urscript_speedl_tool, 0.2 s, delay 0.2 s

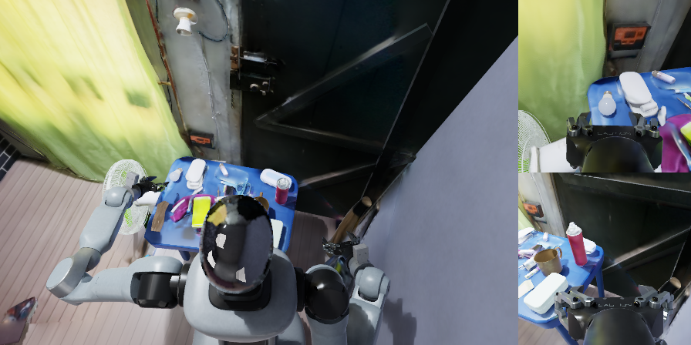R 308 1143 446, -16 60 78, 98 1 20, 101. L -459 1238 754, 30 65 69, 92 0 -40, 72. Camera 1351, 1 84 54, 100 -1 0

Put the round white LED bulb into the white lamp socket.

speedl(in_tool([0.000, 0.000, 0.000, 0.00, 0.00, 0.00]), a=5) # right
rq_move(0) # right
speedl(in_tool([-0.011, -0.005, 0.053, 0.00, 0.00, 0.00]), a=5) # left
rq_move(72) # left
